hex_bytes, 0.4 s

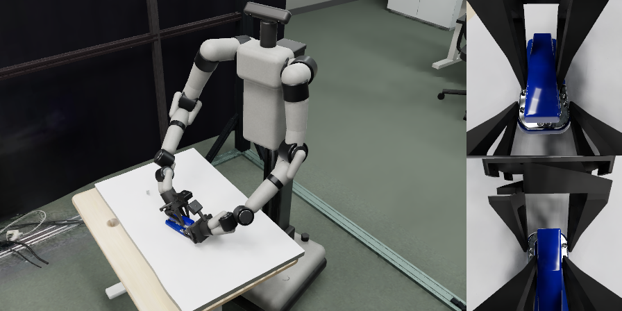R -181 1210 1334, 50 77 -40, -62 -1 -79, 27. L -157 1238 1317, -65 57 51, 62 1 78, 56. Base. Camera 1255, 0 56 83, 100 0 0

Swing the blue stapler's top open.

800800800800800800B3B80080C8008047F9808D38800800800
